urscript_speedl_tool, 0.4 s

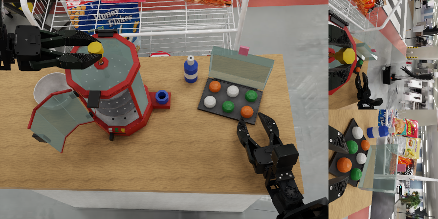R 180 809 352, -17 22 96, 98 0 18, 47. L -201 542 414, 92 36 18, 19 0 -98, 31. Camera 851, -8 90 43, 100 9 0

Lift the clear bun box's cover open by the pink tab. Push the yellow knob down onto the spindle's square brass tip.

speedl(in_tool([0.001, 0.000, 0.001, 0.00, 0.00, 0.00]), a=5) # right
rq_move(119) # right
speedl(in_tool([-0.022, -0.006, 0.005, 0.10, -0.03, -0.02]), a=5) # left
rq_move(205) # left
